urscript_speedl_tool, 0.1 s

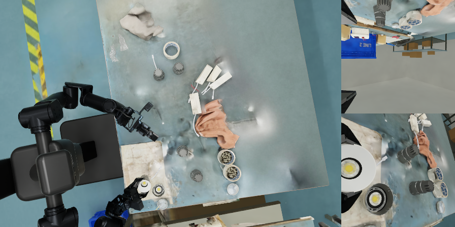R -146 1343 -336, 62 68 39, 28 27 -92, 71. L -59 1202 -86, 81 0 -59, 0 -100 1, 106. Camera 1464, 0 100 4, 100 0 0

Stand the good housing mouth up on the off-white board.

speedl(in_tool([-0.029, 0.031, -0.056, -0.29, 0.02, -0.70]), a=5) # right
rq_move(141) # right
speedl(in_tool([0.000, 0.000, 0.000, 0.00, 0.00, 0.00]), a=5) # left
rq_move(1) # left
